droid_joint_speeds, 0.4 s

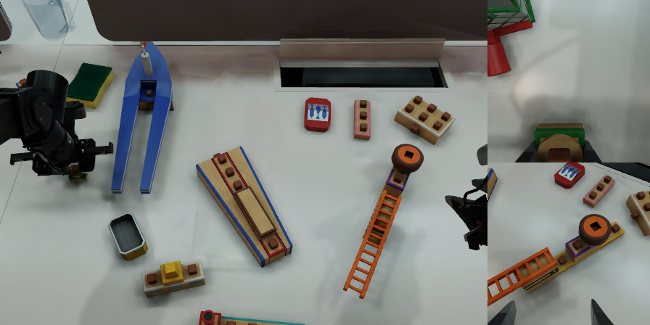R joints -21 67 54 -37 -38 -39, 324 -307 189, 65 40 -65, 53 -85 1, 50. L joints 1 120 88 -41 -1 -6, 458 317 21, 24 3 -97, 13 -99 0, 30. Camera -3 -8 719, 57 2 -82, 3 -100 0

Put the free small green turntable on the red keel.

[0.00, 0.00, 0.00, 0.00, 0.00, 0.00, 0.42, -0.31, -0.29, 0.05, -0.37, -0.12, -0.42, 1.00]
